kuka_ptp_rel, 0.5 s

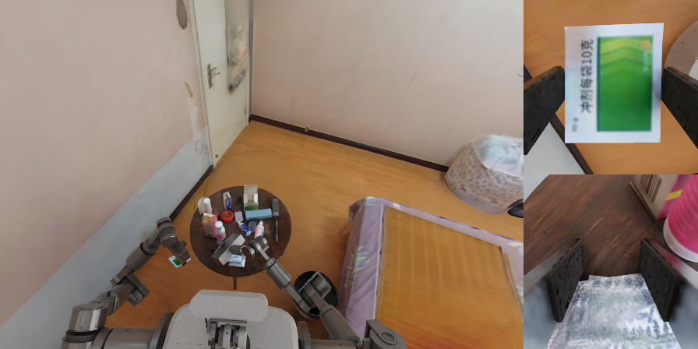R joints 144 -106 -135 -52 38 56 -12, 536 183 591, 40 61 -69, 84 -55 0, 40. L joints -119 -77 131 -119 -36 128 -19, 434 340 650, 0 0 -100, -63 -78 0, 68. Camera -114 -56 1858, 69 1 -72, 5 -100 3

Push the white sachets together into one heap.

R: PTP_REL {A1 3.64, A2 -0.27, A3 0.45, A4 -0.72, A5 0.61, A6 12.43, A7 0.96}
R: GRIP(39.8)
L: GRIP(64.5)
